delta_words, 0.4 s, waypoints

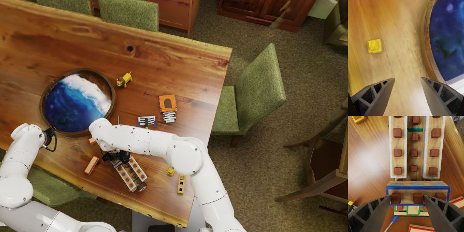R -245 1107 298, 1 100 0, -78 1 -62, 45. L -648 1180 399, -26 92 30, 63 -7 77, 38. Camera 1285, -1 91 41, 100 1 0

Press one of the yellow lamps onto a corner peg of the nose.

R down 1 tipaway 0 close 12 L left 93 down 22 near 15 ccw 7 tipleft 8 close 1
